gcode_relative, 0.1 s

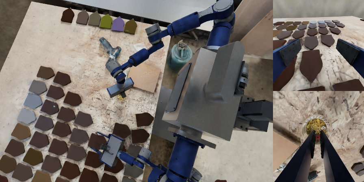R 376 63 71, 9 11 -99, 63 76 14, 10. L 390 393 117, 92 -1 -38, -1 -100 0, 86. Camera 210 184 1001, 7 -19 -98, -93 -37 0

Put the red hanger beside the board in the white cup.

T1 G91 G1 X1.4 Y0.9 Z-1.7 A0.0 B0.0 C0.0 S6.1
